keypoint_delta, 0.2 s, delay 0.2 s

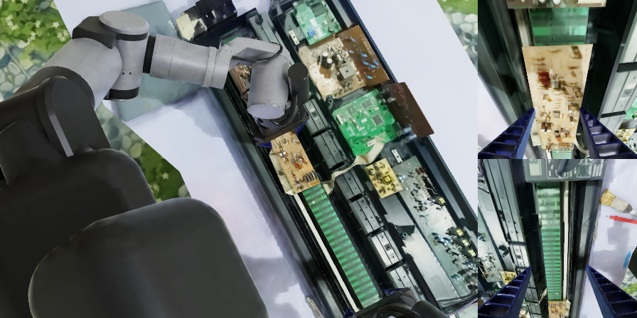R 255 1066 -100, 2 99 12, -89 7 -45, 77. L 99 1161 251, 15 98 -12, 89 -8 45, 62. Camera 1227, 0 99 17, 100 0 0

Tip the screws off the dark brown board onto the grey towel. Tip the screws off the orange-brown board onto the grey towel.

R500500500504499503496500498 L501505499514499508486501494
